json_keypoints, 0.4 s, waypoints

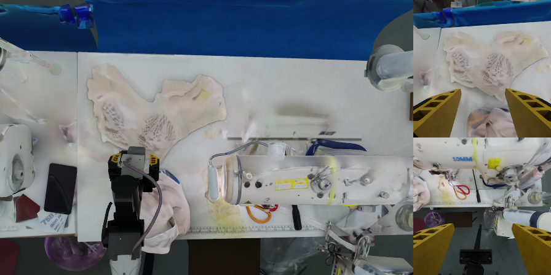R 274 -278 304, 48 0 -88, 0 -100 0, 94. L 582 230 108, 68 -4 -73, -6 -100 1, 71. Camera 677 148 1107, -4 -11 -99, 1 -99 11
{"right": {"points": [216.4, -277.2, 409.2, 274.6, -220.6, 304.0, 274.1, -334.6, 304.3]}, "left": {"points": [500.8, 235.0, 196.3, 579.5, 184.0, 108.7, 585.0, 275.1, 108.2]}}

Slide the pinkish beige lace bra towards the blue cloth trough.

{"right": {"points": [216.4, -277.2, 409.3, 274.6, -220.6, 304.2, 274.2, -334.6, 304.4]}, "left": {"points": [522.5, 171.8, 187.4, 608.3, 125.8, 104.0, 608.7, 216.1, 103.5]}}
